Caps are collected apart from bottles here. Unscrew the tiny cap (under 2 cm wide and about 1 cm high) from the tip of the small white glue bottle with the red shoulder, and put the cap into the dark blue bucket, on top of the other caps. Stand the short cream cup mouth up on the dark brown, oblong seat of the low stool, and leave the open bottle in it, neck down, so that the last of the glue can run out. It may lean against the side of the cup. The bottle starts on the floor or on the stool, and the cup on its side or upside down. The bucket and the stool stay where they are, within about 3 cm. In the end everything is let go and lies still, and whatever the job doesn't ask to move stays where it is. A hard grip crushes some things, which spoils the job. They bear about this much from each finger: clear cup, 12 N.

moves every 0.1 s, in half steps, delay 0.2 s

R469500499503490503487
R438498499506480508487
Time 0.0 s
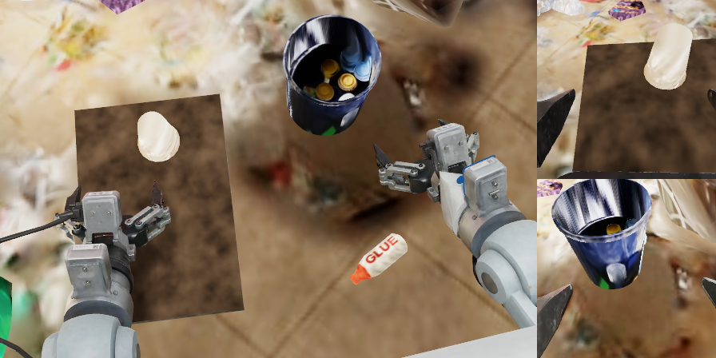C573 R549745341470559575593502537102e616686207 L448740321491556583600503509102e461690168

R426502498508476508490
R461504501505486503500
R459504498503486503500
R440500500507480506500
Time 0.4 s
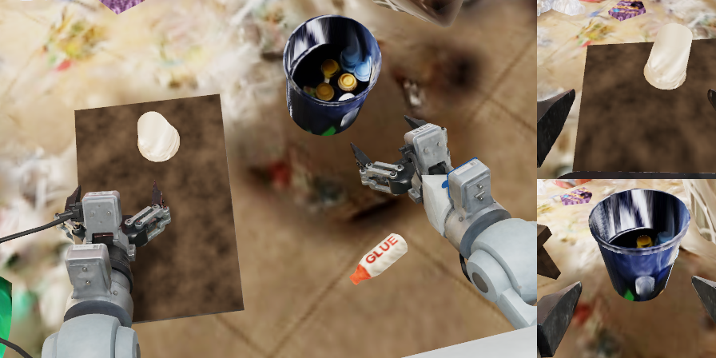C573 R538744341458554573588504548089e617687211 L448740321491556583600503509102e461690168

R426500498508476508500
R459506498503486505500
R459504500503486505500
R440500500507480506500
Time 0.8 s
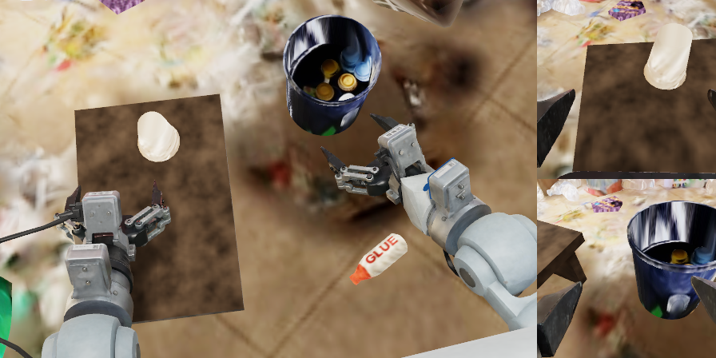C573 R527744341446549569581506559089e618689216 L448740321491556583600503509102e461690168

R428502499509478506500
R459504498503488503500
R459504500503486505500
R438502499506480508500
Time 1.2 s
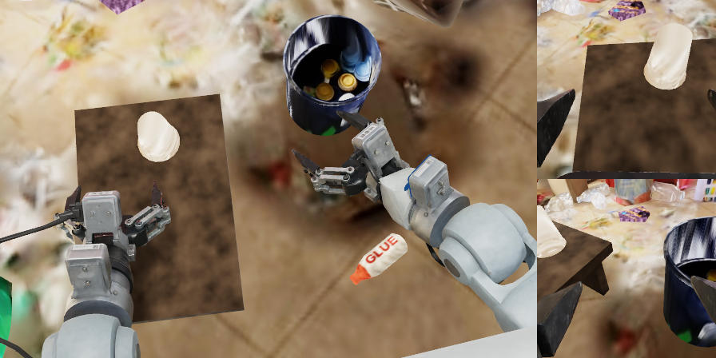C573 R515744340436543564572506569089e617691222 L448740321491556583600503509102e461690168

R428502499508476508500
R457504498503486505500
R460504503503488503500
R438502499507480506500
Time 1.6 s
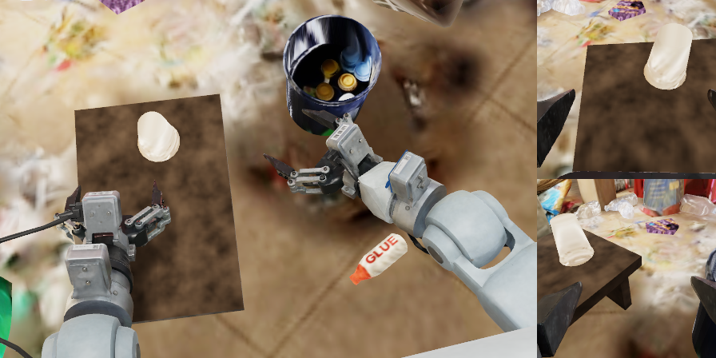C573 R504743340426537556562507578089e614693229 L448740321491556583600503509102e461690168

R424500498508476508500
R459506500505488505500
R459506500505488505500
R439504497507480506500
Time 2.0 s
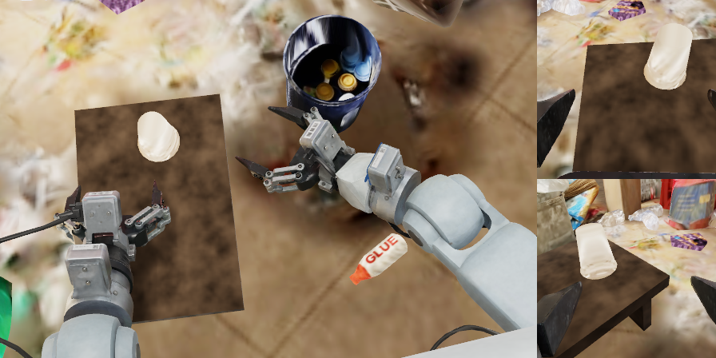C573 R492743340418531548552506586089e610695237 L448740321491556583600503509102e461690168

R432500500507478506500
R458504502503486503500
R468506502503490503500
R465504500503488505500
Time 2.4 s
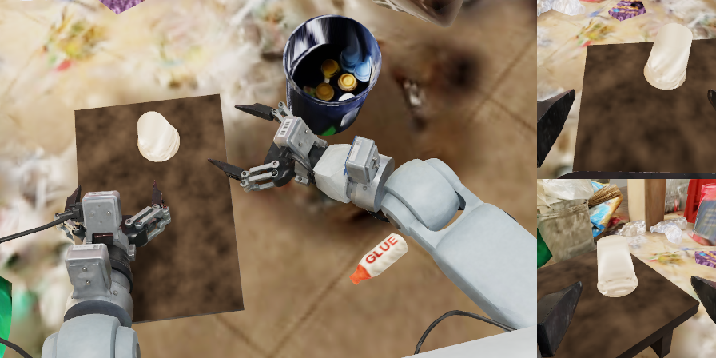C573 R481743339411526538540504591089e604697244 L448740321491556583600503509102e461690168

R466502498503488505500
R473502502503492503500
R477504501502494500500
R482502498502494500500e498496526
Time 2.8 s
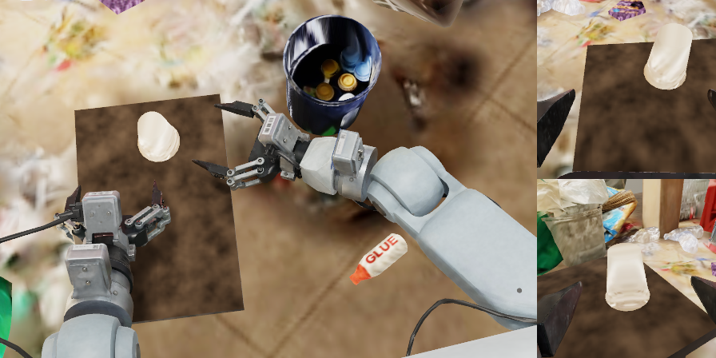C573 R475743339408522532533503594089e600698250 L448740321491556583600503509102e461690168

R484500498501494502500e500496525
R487504501
R487504501502496500500
R484500498501494502500
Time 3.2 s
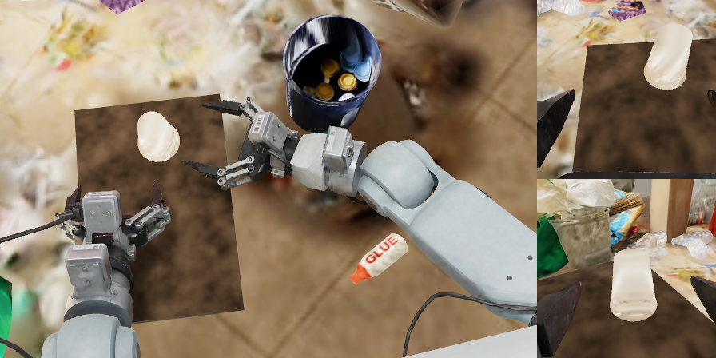C573 R471743339406521528529502596089e599698254 L448740321491556583600503509102e461690168

R490502500
hold
hold
hold
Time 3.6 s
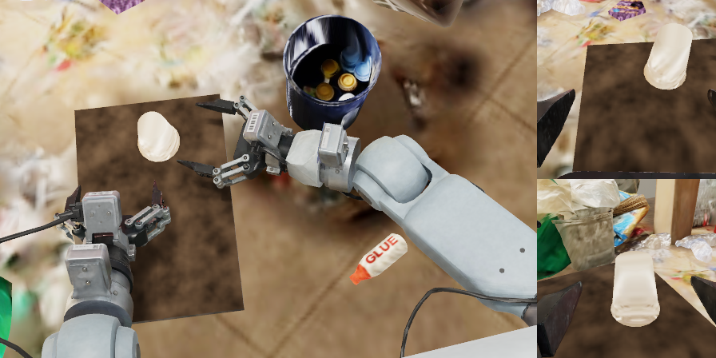C573 R469743339405520526527501596089e597698256 L448740321491556583600503509102e461690168

hold
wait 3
R476514506500500500482
R456528512500500500482
R454532511500500500487
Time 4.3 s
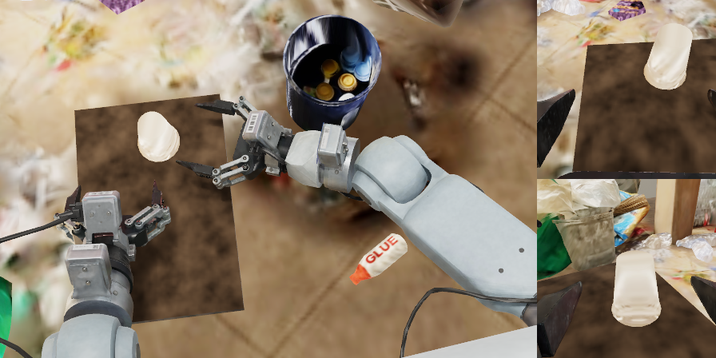C573 R468744339405519526527501596086e596698256 L448740321491556583600503509102e461690168

R479524509
R485522509e491494527
R481520510e490492531
R480522505
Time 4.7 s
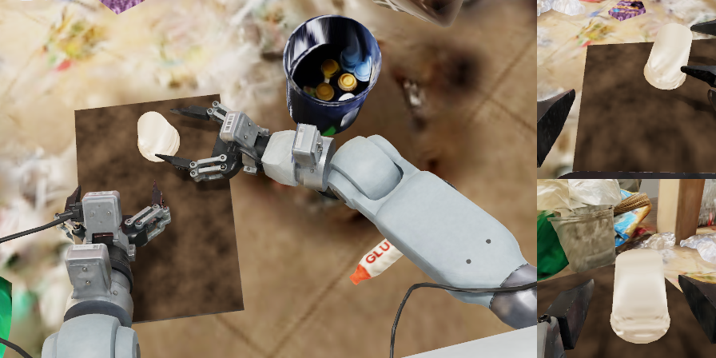C573 R460748341405519526527502596071e588699260 L448740321491556583600503509102e461690168

R486518507
R486514505
R490512506
R491512504e499492522
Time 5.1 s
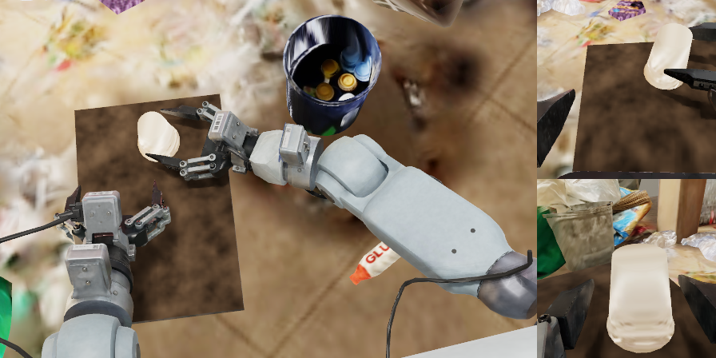C573 R457751342405519526526502596071e585698264 L448740321491556583600503509102e461690168

R491512504e500492525
R493514504
R497510505
R498504501
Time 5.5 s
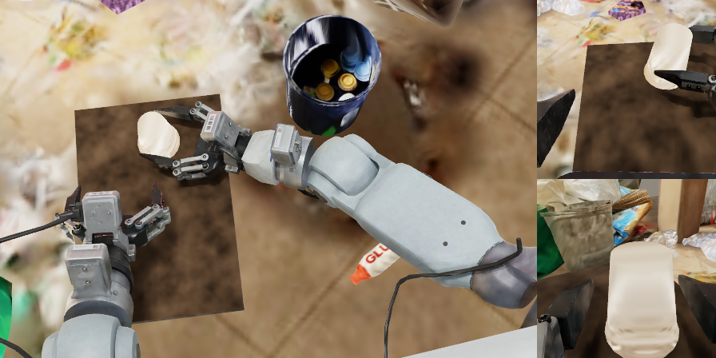C573 R454753343405519526526501596071e584697267 L448740321491556583600503509102e461690168

hold
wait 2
R502500500500500498495
R502500500500500500495
R500500500500500500495
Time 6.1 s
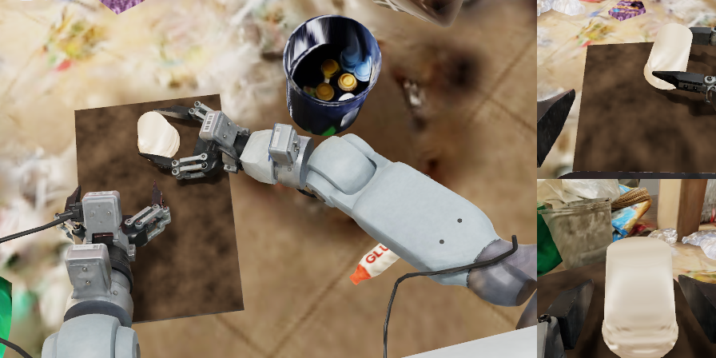C573 R454754343405519526527501596070e583697268 L448740321491556583600503509102e461690168

R502502500500500500495
R500500500500500500495
R500500500500500500495
R500500500500500500495
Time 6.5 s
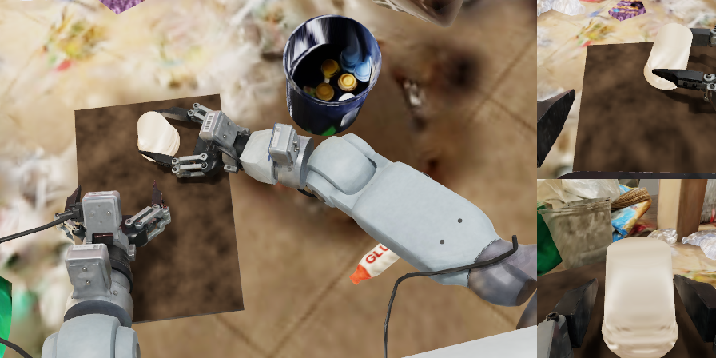C573 R454753343405519526527501596064e583697268 L448740321491556583600503509102e461690168

R500500500500500500495
R500500500500500500495
R500500500500500500495
R500500500500500500495
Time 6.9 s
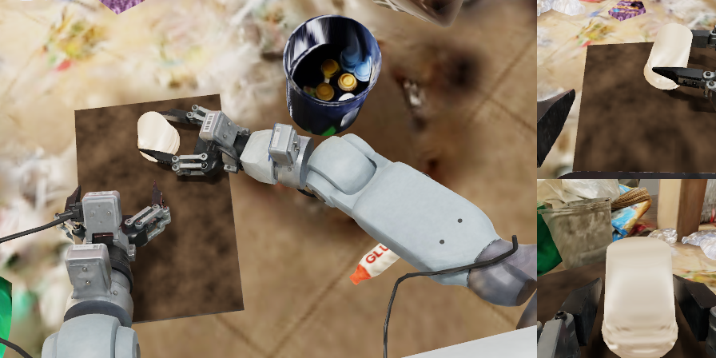C573 R454753343405519526527501596058e583697268 L448740321491556583600503509102e461690168

R500500500500500500495
R500500500500500500495
R500500500500500500495
R500500500500500500495
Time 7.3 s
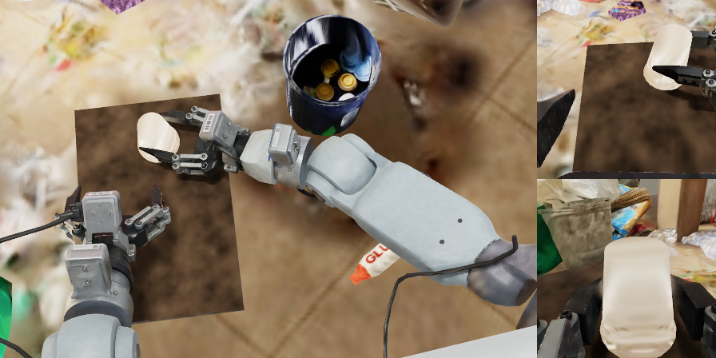C573 R454753343405519526527501596054e583697268 L448740321491556583600503509102e461690168

R500500500500500500508
hold
hold
hold
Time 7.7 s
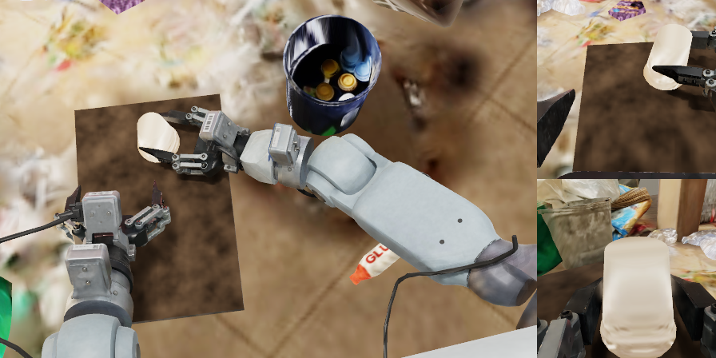C573 R454753343405519526527501596054e583697268 L448740321491556583600503509102e461690168

R509472498494502500500 L506500500492502500486
R520444495487502501500 L511500499486504499486
R513446497493502502500 L509490506492504500490e462502513
R502466499484504506500 L512492503492506500500e453500515
R501486494469506509500e513498499 L516498500485508501500
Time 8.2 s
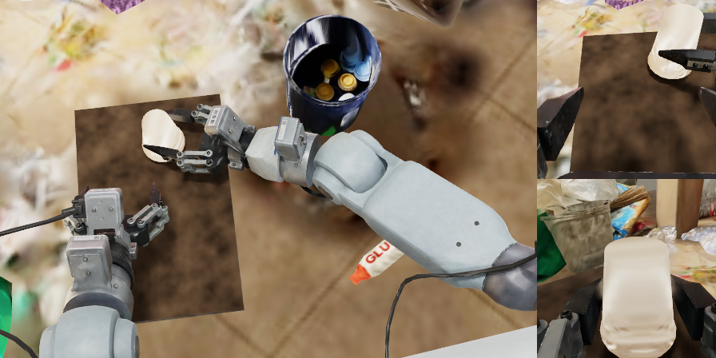C573 R456748343406521526528507596054e588697266 L449741320492561579600502508089e459691170

R507490498463508507500e515498499 L520494503484508498500
R507490498464506505500 L521490505486510497500e308448551
R507486498465508508500 L521496497487516501500e341444551
R509488498465508508500 L529496499490518498500
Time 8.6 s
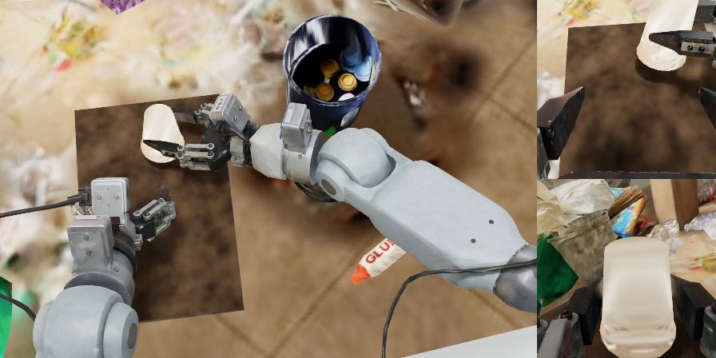C573 R457745342406522525531530590054e591697265 L453741320497569572600500504089e443689175

R509490496463508507500 L532496498496518493500
R508488500463508507500 L527494500502516492500
R508488500465508510500e509500496 L525498498505514489500e437452511
R509488498465508510500e509498496 L519502497507514487500e433444512
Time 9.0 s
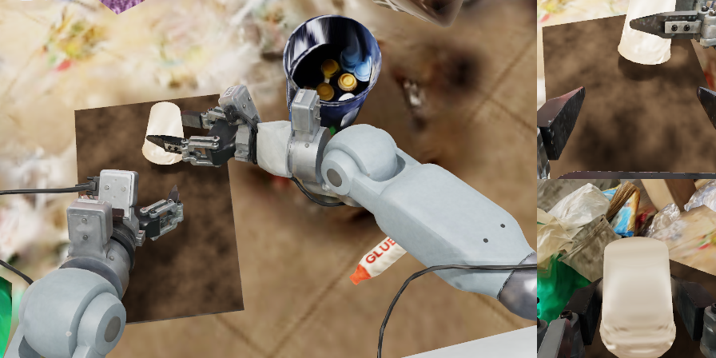C573 R459744341406525524534554577054e592698262 L458740320508572568600497492089e421680182

R513496497465508508500 L512504495510512492500
R513490499465508510500 L516504494511510490500
R511492497463508509500 L515506491509508488500e477472494
R511490499465508510500 L508506494509508490500e480474497
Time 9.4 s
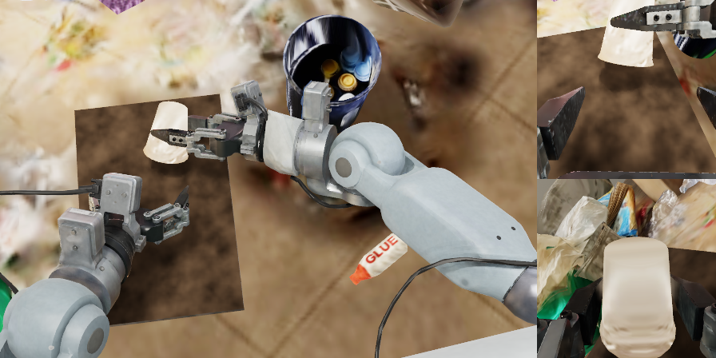C573 R462742341406525523534575556054e593698260 L464739320521566572598489482089e412672183

R511490499465508510500e516496502 L510506492511508490500
R513492499465510510500e523492508 L510504494511506488500
R514498495465508508500 L508506492511506488500
R513496491465506510500 L503504495511504488500
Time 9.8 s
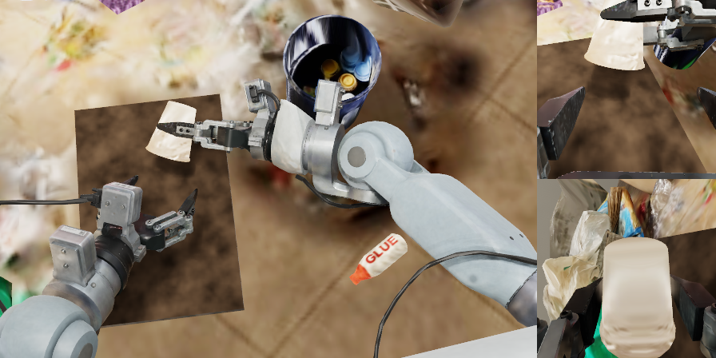C573 R464741341406524523530590531054e593698258 L467738320531557576595482475089e409668181

R516494496465508510500e516498496 L504506493511504488500
R515492499465510510500e520494501 L505504495511504488500
R516498496467510508500 L505506495511504488500
R515496491465510510500 L505504495514504487500
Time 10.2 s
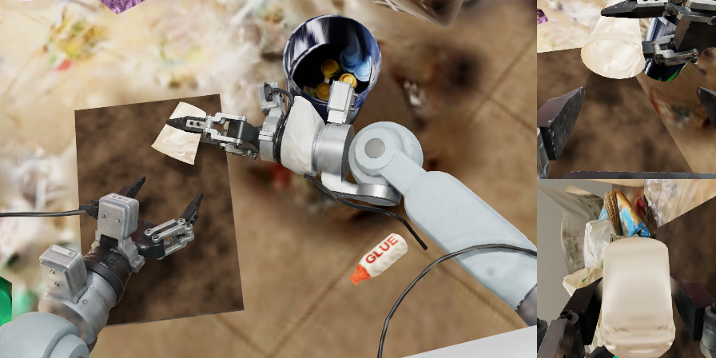C573 R467740340405523522524597503054e596698257 L469737319539546580592476469089e410667179

R518496492465510510500e520496493 L505506495512502486500
R517492496467510510500e530490503 L503506495511502488500
R520498495467510508500 L505504495512504486500
R516496492465512508500 L505506495512504486500
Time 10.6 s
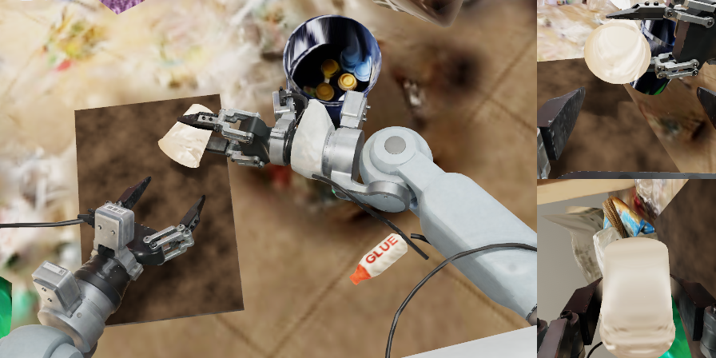C573 R471739339405522524516596475054e598698254 L471736319545533583588471463089e412670179

R520496493465512508500e527492490 L503506497511502488500
R520490495467514510500e534490496 L504504499512502486500
R525498490466512504500 L504502499512502486500
R523498483466512504500 L502504499512500486500
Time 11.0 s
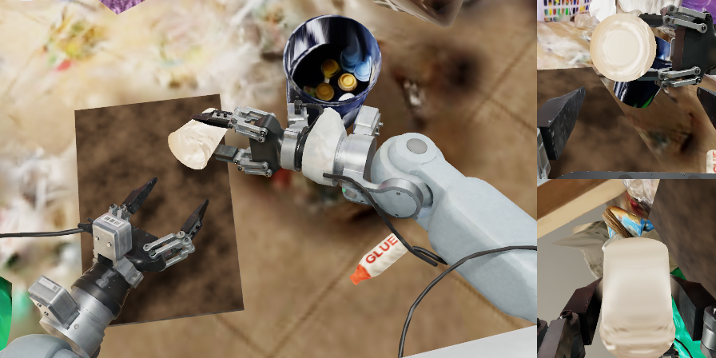C573 R475738338406522527506586450054e603697252 L473736318550521584584466458089e416673179

R525494483466514504500 L503502497512502486500
R525496483469514501500 L505506497509502488500
R515494487482510500500 L500506500506500493500
R505496487488506499500 L500504500505500495500
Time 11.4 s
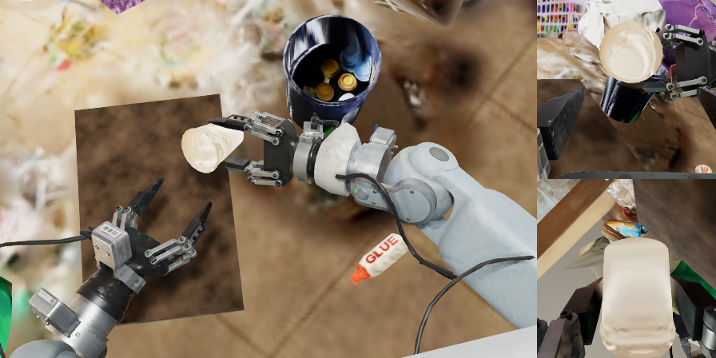C573 R480739335408527529498570429054e607696247 L474735317553508584580462453089e420678180

R499502485488504497500e483508469 L500500500505500495500
R498502485488504497500e476512465 L502502500503500495500
R495498488490506500500
R497500489490504498500 L502502500503500497500
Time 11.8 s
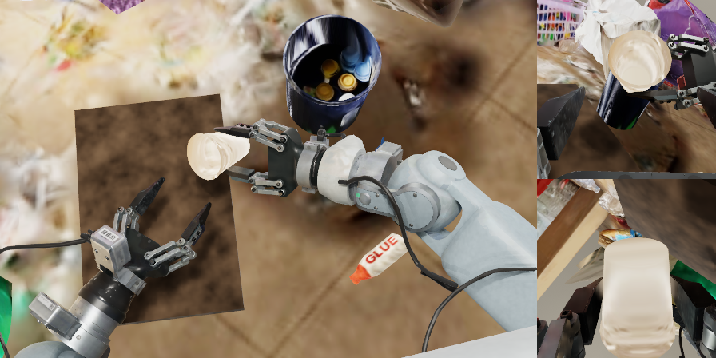C573 R481739332410532530496563422054e607697242 L474735317554502584578461451089e422680181

R495500486488504497500 L502498500505502495500
R496496491494502499500e482506479
R497496495e484506482
hold
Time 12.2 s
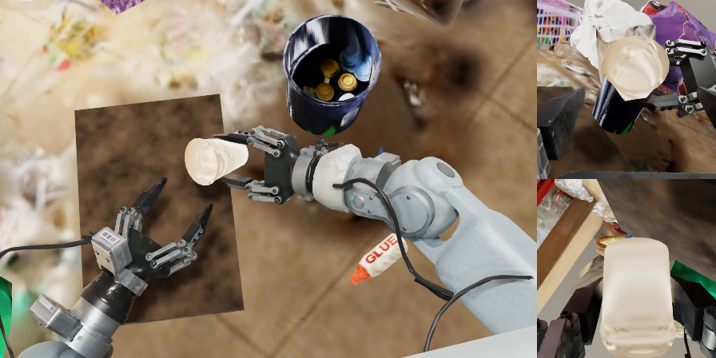C573 R480740329412536530495557418054e605698238 L475735317555499584576460450089e423681182

hold
hold
hold
L514502520500498500491
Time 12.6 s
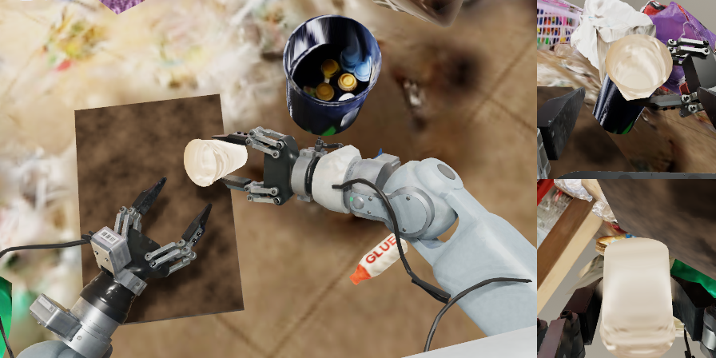C573 R480740329412536530495557418054e603698236 L474735317555498584576460450088e424682182

L526502535500498500491
L528498536498500500493
L512500519
L510498517
L516498520
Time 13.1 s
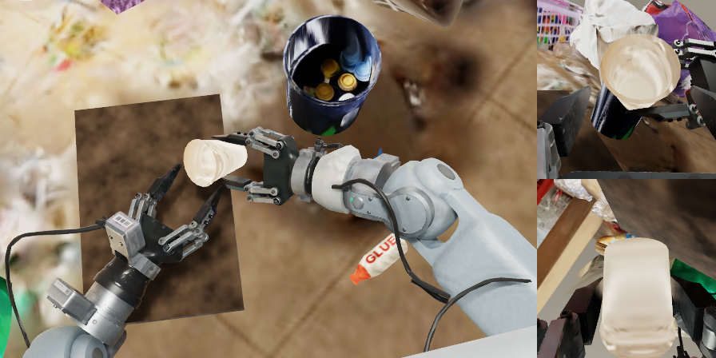C573 R480740329412536530495557418054e603698236 L478735323554499584577459450080e426685185

L514498520
L509502515
L507502512
L507502512
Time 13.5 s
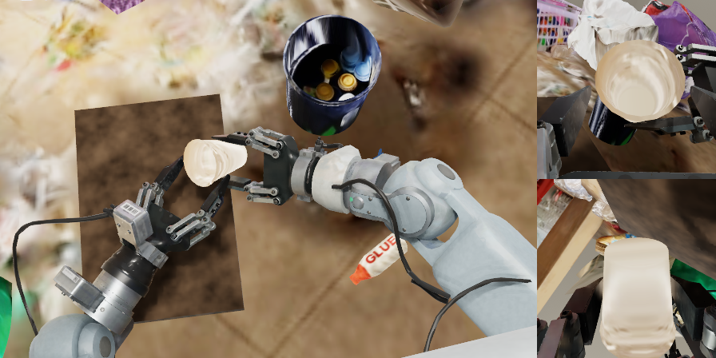C573 R480740329412536530495557418054e603698236 L481735326554499584577459450080e427686188

L507502514
L507502514
L504502507
hold
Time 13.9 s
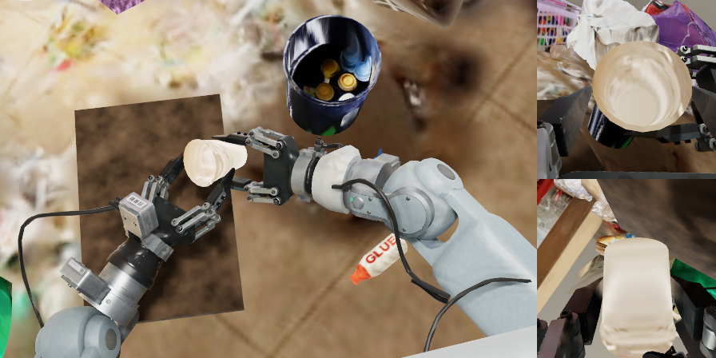C573 R480740329412536530495557418054e603698236 L483735329554499584577459450080e428687189

hold
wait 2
L500502500500500500495
L500500500500500500495
L500500500500500500495
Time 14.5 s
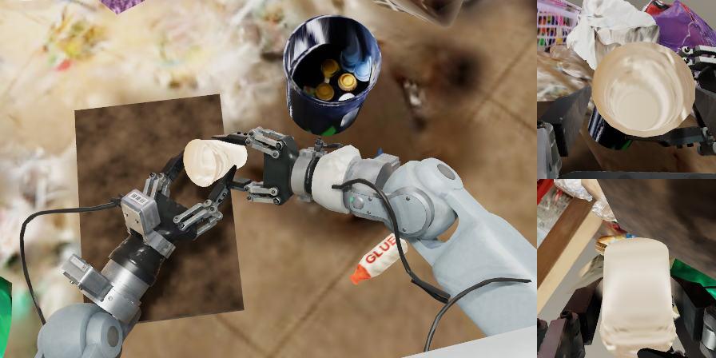C573 R480740329412536530495557418054e603698236 L483735329554499584577459450079e428688190

L500498500500500500495
L500498500500500500495
L500498500502500500495
L500498500502500500495
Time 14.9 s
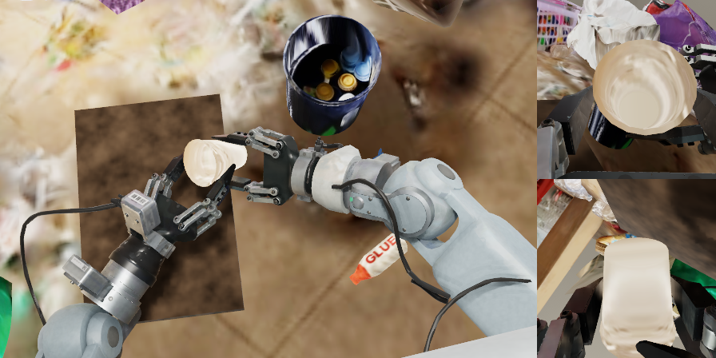C573 R480740329412536530495557418054e603698236 L483735329554499584577459451073e428688190

L500500500500500500495
L500500500500500500495
L500500500500500500495
L500500500500500500495
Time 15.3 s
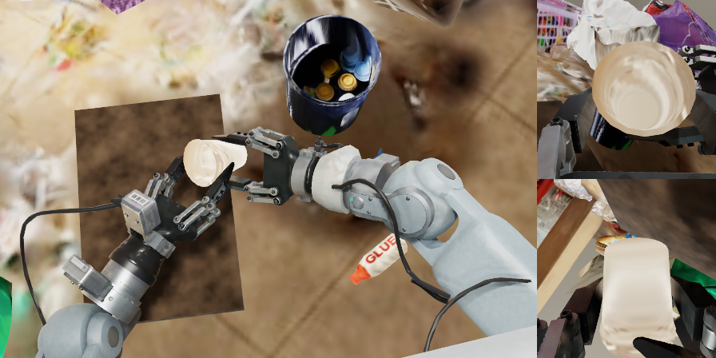C573 R480740329412536530495557418054e603698236 L483735329554499584577460450067e428688190

L500500500500500500495
L500500500500500500495
L500500500500500500495
L500500500500500500508
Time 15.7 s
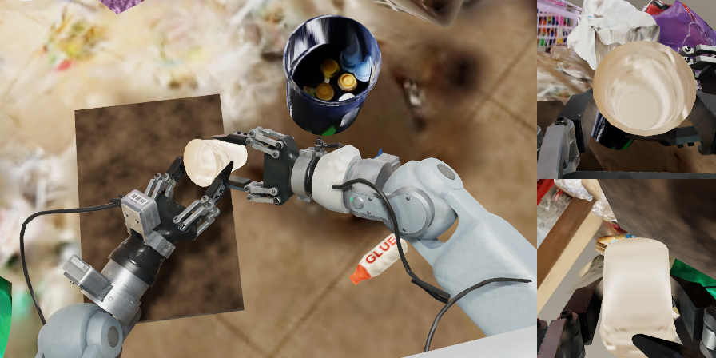C573 R480740329412536530495557418054e603698236 L483735329554499584577460450064e428688190

hold
hold
hold
R500500500500500500535
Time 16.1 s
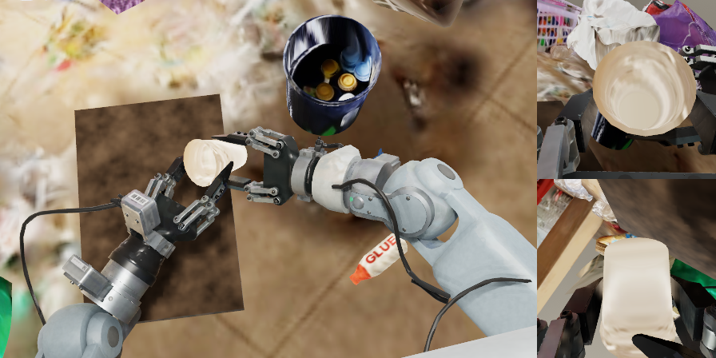C573 R480740329412536530495557418054e603698236 L483735329554499584577460450064e428688190

R500500500500500500535
R500500500500500500525
R500500500500500500508
hold
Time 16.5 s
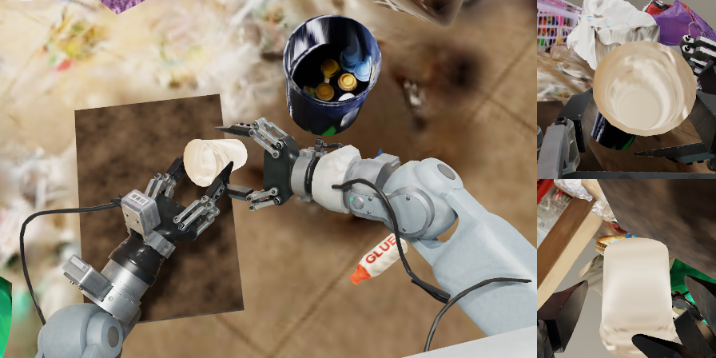C573 R480740329412536530495557418083e603698236 L483735329554499584577460450064e428688190

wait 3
R527488492
R549480483
R558480483
R533486490e503496464
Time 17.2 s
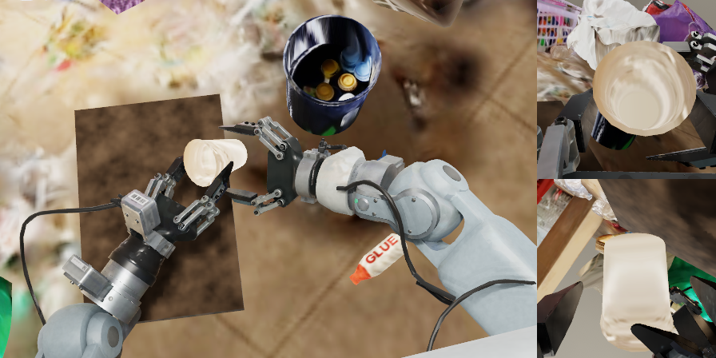C573 R483738328412536530495556418088e605698234 L483735329554499584577460450064e428688190

R525488492e491502463
R526484494
R529488493
R524490494
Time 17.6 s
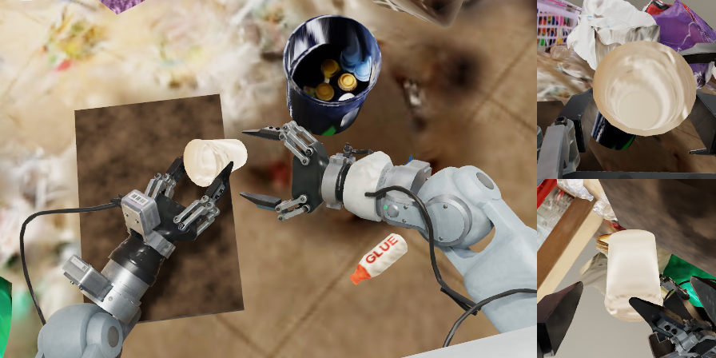C573 R490735325412536530495556418088e608696228 L483735329554499584577460450064e428688190

R518494494e492500475
R517494496e484502473
R515492498
R515494498
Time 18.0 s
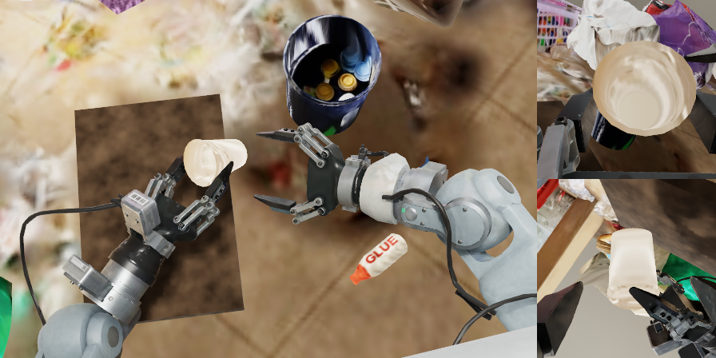C573 R495734324412536530495557418088e609695225 L483735329554499584577460450064e428688190

R514494495
R513496497e493500486
R506498500e489502487
hold
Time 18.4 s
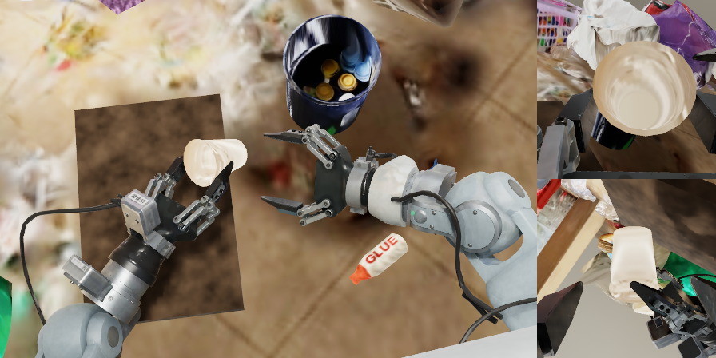C573 R497733323412536530495557418088e609695222 L483735329554499584577460450064e428688190

hold
hold
L502508509493506513500
L502514517485510527500
L493502521486512532500
